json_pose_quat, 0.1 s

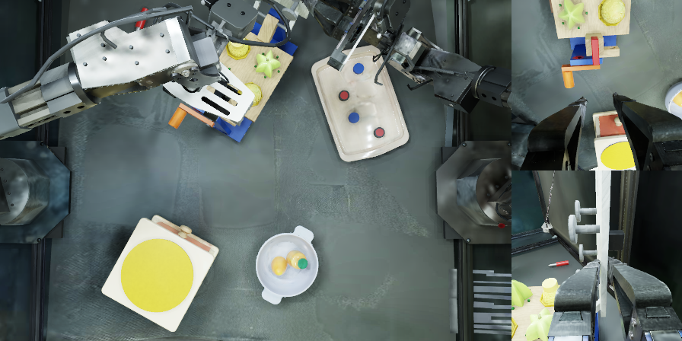R 310 -93 211, 52 85 1, 85 -52 -1, 6. L 132 72 239, 0 0 -100, -52 -85 0, 26. Camera -7 -7 856, 6 0 -100, 0 -100 0
{"right": {"position": [0.310, -0.093, 0.211], "rotation": [0.350, -0.617, -0.341, -0.617], "gripper": 0.006}, "left": {"position": [0.132, 0.072, 0.239], "rotation": [0.001, 0.963, -0.271, 0.003], "gripper": 0.026}}

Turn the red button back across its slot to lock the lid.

{"right": {"position": [0.288, -0.081, 0.214], "rotation": [0.273, -0.574, -0.413, -0.652], "gripper": 0.000}, "left": {"position": [0.132, 0.072, 0.238], "gripper": 0.025}}
